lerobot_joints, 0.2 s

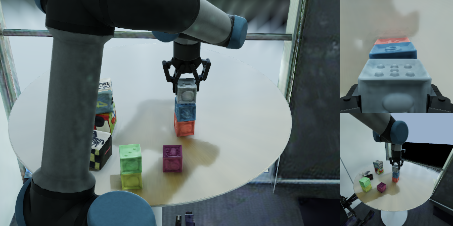R joints -203 -69 99 -120 -90 -30, 597 -113 157, -1 0 -100, 12 -99 0, 46. Camera -562 -97 873, 82 2 -57, 3 -100 0
{"j1.pos": -203.3, "j2.pos": -68.5, "j3.pos": 98.7, "j4.pos": -119.8, "j5.pos": -90.3, "j6.pos": -30.3, "grip.pos": 54}

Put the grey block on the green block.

{"j1.pos": -203.1, "j2.pos": -69.8, "j3.pos": 99.3, "j4.pos": -119.3, "j5.pos": -90.3, "j6.pos": -30.2, "grip.pos": 8}
